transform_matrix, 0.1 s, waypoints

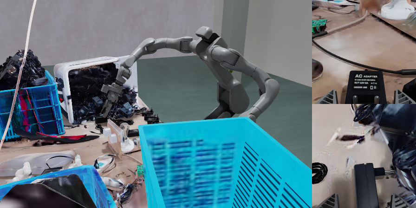R 676 -247 66, 50 2 -87, 3 -100 -1, 67. L 336 412 23, 81 -29 -50, -34 -94 1, 71. Camera 976 1688 843, -32 -88 -34, -94 34 0
right matrix: 0.868 0.025 0.496 0.676 0.016 -1.000 0.024 -0.247 0.497 -0.013 -0.868 0.066; gripper: 0.067
left matrix: 0.474 -0.338 0.813 0.336 -0.165 -0.941 -0.294 0.412 0.865 0.005 -0.502 0.023; gripper: 0.071

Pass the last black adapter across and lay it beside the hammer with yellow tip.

right matrix: 0.867 0.034 0.497 0.689 0.027 -0.999 0.022 -0.250 0.497 -0.005 -0.867 0.042; gripper: 0.066
left matrix: 0.473 -0.348 0.809 0.331 -0.168 -0.937 -0.305 0.414 0.865 0.008 -0.503 0.056; gripper: 0.076
